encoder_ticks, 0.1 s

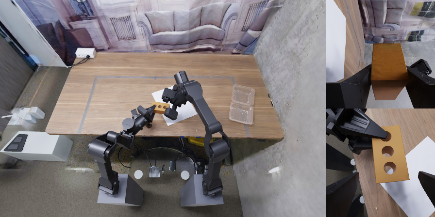R joints 21 109 108 -69 -23 -50, 379 -36 209, 16 48 -86, 96 -28 3, 80. L joints -20 107 30 80 21 -93, 391 40 157, 75 -66 5, -2 6 100, 34. Camera -97 -13 977, 51 0 -86, 1 -100 0
2282,3286,3274,1267,1783,1483,80,1818,3263,2390,2959,2287,993,34

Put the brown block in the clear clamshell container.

2282,3320,3325,1221,1785,1423,70,1812,3290,2383,3013,2287,972,0
